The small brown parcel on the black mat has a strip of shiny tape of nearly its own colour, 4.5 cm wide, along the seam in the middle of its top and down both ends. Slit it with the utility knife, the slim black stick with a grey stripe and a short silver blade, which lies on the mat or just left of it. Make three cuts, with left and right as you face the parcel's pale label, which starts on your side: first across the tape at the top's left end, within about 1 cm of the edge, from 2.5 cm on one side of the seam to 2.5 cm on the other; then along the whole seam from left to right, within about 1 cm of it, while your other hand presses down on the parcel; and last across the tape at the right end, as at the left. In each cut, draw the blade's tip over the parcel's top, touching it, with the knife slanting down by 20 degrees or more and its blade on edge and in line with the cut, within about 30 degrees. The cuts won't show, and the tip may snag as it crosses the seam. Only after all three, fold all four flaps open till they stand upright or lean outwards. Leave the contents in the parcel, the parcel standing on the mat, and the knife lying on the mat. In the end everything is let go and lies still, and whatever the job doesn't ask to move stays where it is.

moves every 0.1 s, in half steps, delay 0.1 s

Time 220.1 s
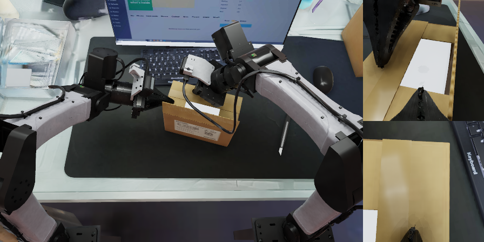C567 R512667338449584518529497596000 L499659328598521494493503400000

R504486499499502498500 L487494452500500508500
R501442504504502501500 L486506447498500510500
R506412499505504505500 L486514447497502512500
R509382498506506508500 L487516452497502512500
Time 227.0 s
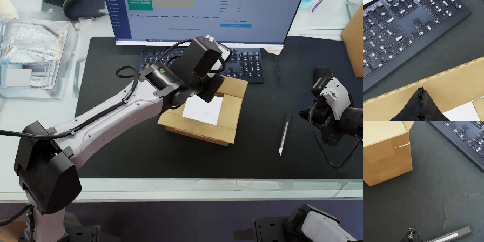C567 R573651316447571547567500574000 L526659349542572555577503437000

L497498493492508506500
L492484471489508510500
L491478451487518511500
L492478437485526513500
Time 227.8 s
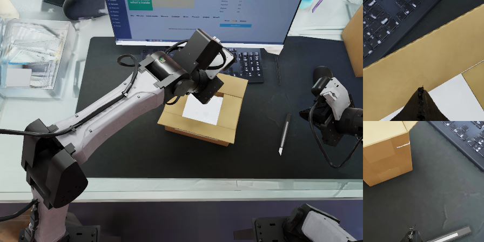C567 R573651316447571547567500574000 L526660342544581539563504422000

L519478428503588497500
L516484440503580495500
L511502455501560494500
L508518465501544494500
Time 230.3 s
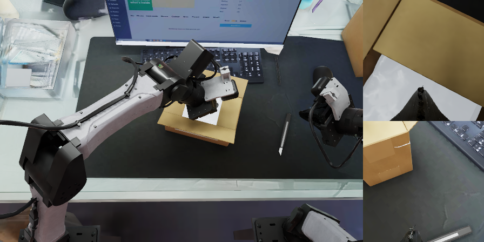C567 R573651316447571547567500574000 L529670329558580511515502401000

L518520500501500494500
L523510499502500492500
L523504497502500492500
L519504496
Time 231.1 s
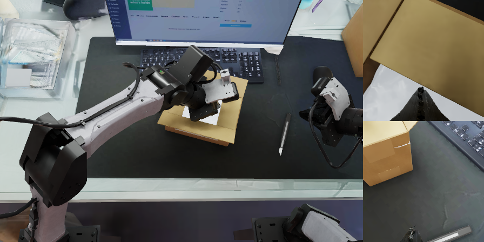C567 R573651316447571547567500574000 L531672330562578513514505401000

L527452490
L532452487
L538458480495498497500
L538470476493496494500
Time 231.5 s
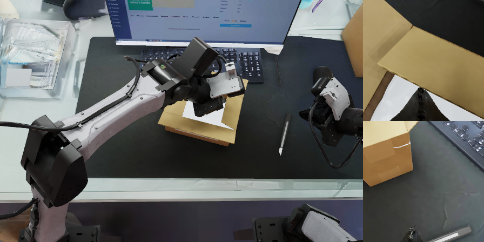C567 R573651316447571547567500574000 L534664330564575514514507401000

L541480475494496492500
L549478477495496488500
L560476481498496483500
L570476484501496480500
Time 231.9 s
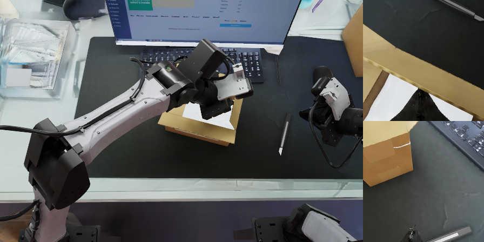C567 R573651316447571547567500574000 L539662327566574513514505401000

L571484486501496478500
L571496486501498480500
L560504489499498479500
L547510491498496481500
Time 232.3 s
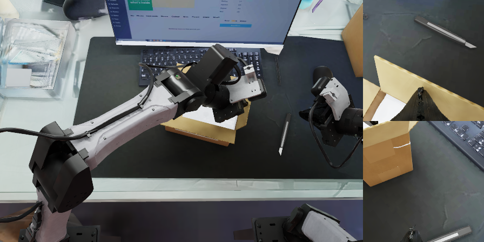C567 R573651316447571547567500574000 L547659325573567515515506401000

L506498499494496499500
L475480509494496515500
R469494511 L436460520491496529500
R435490522499498498500 L406450525491498537500
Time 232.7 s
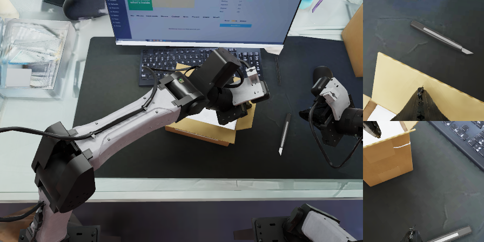C567 R573651316447571547567501575000 L548658324573566514515504401000

R401482536497500495500 L367464534492496535500
R392474547500508492500 L343486531490498533500
R390474558500516492500 L331498520489500522500
R393474569502522490500 L329470511494504507500
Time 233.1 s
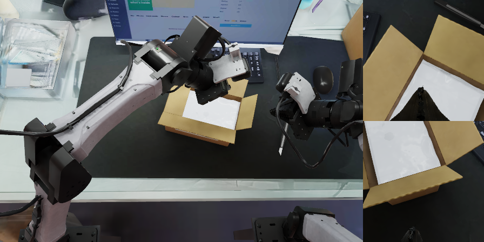C567 R553652317444574536558504582000 L531653334564575515518504402000

R393478578502526490500 L332446508501508494500
R392482585504526491500 L341434512507510487500
R394486584506526491500 L347446511505510487500
R394486584510526494500 L352462508503512488500
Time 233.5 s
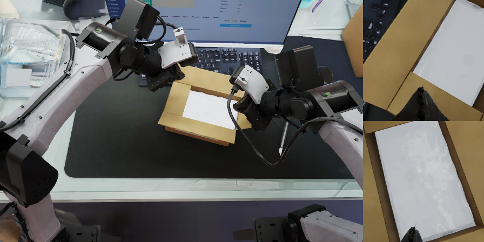C567 R532655322449581531557505582000 L503649341564575516520503402000

R410488577511524496500 L364474501500512490500
R421492572513522499500 L376476495500514490500
R442498564514520501500 L394476487498514491500
R449504558516518504500 L409476485497514493500
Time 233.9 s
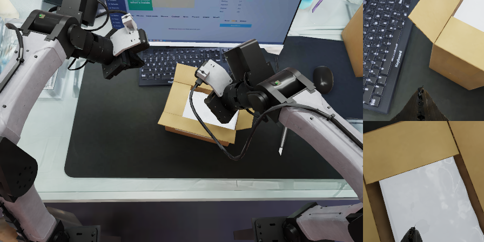C567 R517659328455584529560505580000 L479648348567572518521504402000

R457506553517516506500 L449474480497512495500
R455510551517514506500 L482480479497512497500
R469504544515512506500 L506494477492510498500
R483500537514510503500 L511498478490508498500
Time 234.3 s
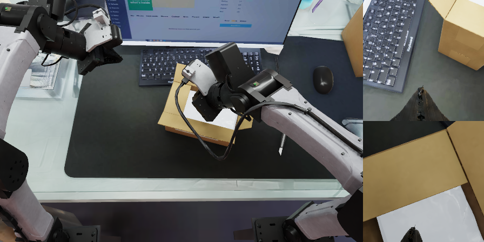C567 R510663331455583533562503578000 L468644349569570518519507402000

R495494532512510503500 L510496482490506498500
R497490528512508503500 L510496484492504498500
R498492524510508502500 L510496486492502498500
R499492522508508502500 L507498487494502499500
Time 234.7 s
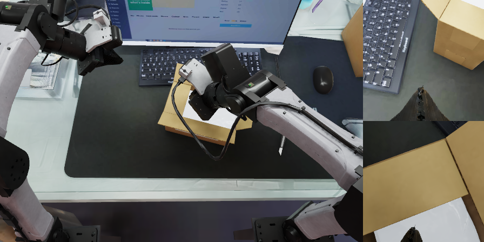C567 R509664333455582535563502577000 L469644348570570516517505402000

R499494520506506501500 L504498491
R501496515504504501500 L501498496
R500498510
R501494506
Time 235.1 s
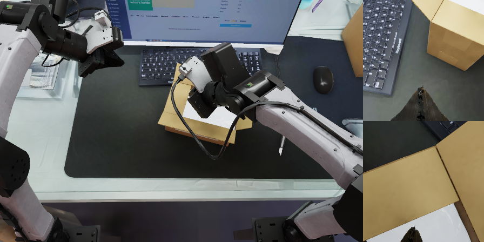C567 R509664335456581538565500576000 L469644346570570513516503401000

R501496504
hold
R498496500
R498496500
R498496500
R500496502
R498496500
hold
R498496500
R500496500
R506506501
R512518503501500502500
R510532502
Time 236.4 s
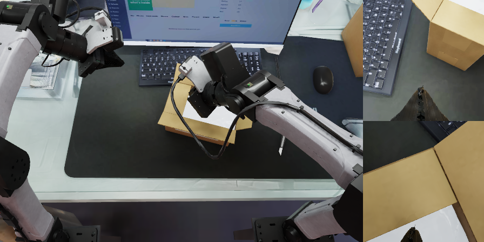C567 R509664335456581538566500576000 L469644346570570513516503401000

R510546500503500503500
R507548497505498505500
R500544498506498508500
R495532503510498511500
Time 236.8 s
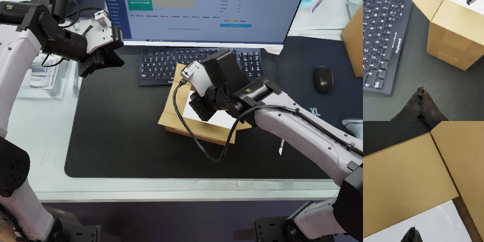C567 R510670335456581539566500575000 L469644346570570513516503401000

R490522506511498513500
R486512505511498515500
R483508502511498515500
R482500500509498514500
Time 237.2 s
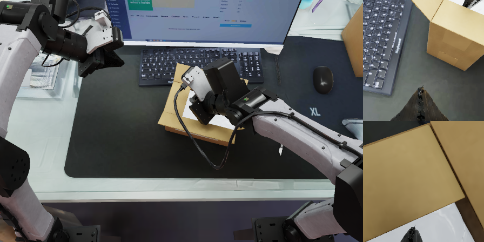C567 R509674336453577543566498575000 L469644346570570513516503401000

R482498498507498512500
R484488496504498509500
R485484492503496507500
R483474492501496506500
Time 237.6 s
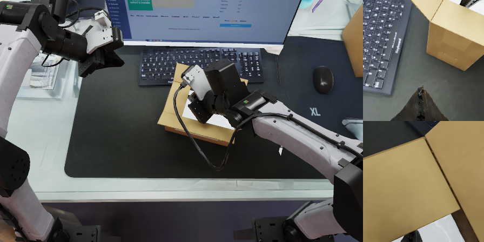C567 R508673338451574546567498574000 L469644346570570513516503401000

R481462493501496506500
R475450494501496506500
R468442495503496507500
R464446496501496504500
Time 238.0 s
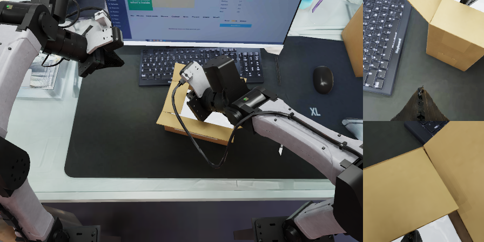C567 R506669339450573547567499574000 L469644346570570513516503401000

R464454496
R464468498
R464484498494500499500
R461500499493500496500
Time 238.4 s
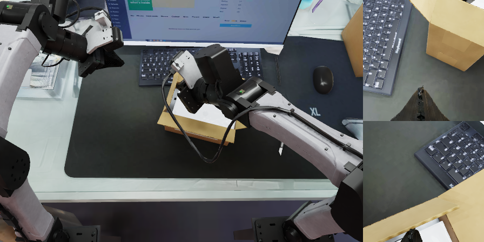C567 R499660340446570547565499576000 L469644346570570513516503401000

R458504503493502496500
R456508504495502497500
R457512506
R469512503
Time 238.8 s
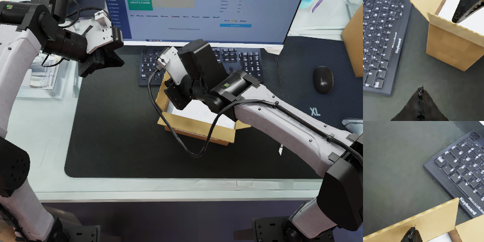C567 R492660341446571546565500576000 L469644346570570513516503401000

R479510503
R507494496496502493500
R531480489493502488500
R556466482489502485500
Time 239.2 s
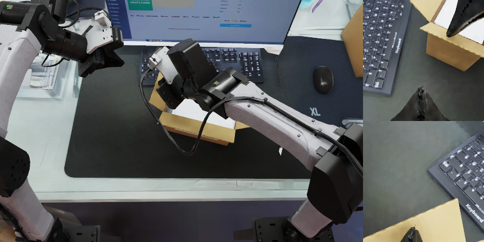C567 R489660342447572545565501576000 L469644346570570513516503401000

R572456474488500483500
R591444470491500486500
R599430464496498491500
R600422458502496499500
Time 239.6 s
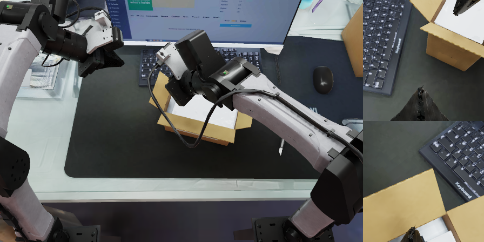C567 R497657341454579541568501574000 L469644346570570513516503401000

R597426455507492504500
R567454458505490503500
R538490460498490500500
R512512468495490497500
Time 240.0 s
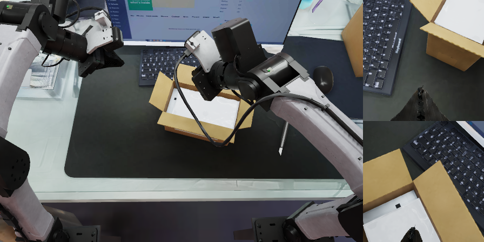C567 R510644339453575547569499572000 L469644346570570513516503401000

R507520471493490496500
R506518473495490497500
R506514475495492497500
R505508479497494497500
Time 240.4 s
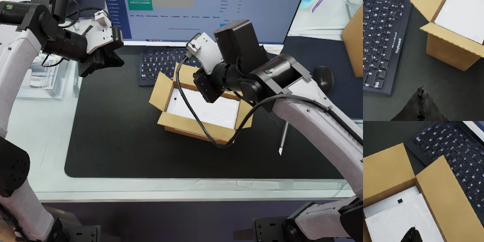C567 R511646337453576544568499574000 L469644346570570513516503401000

R503496486
R504490493
R503492497
hold
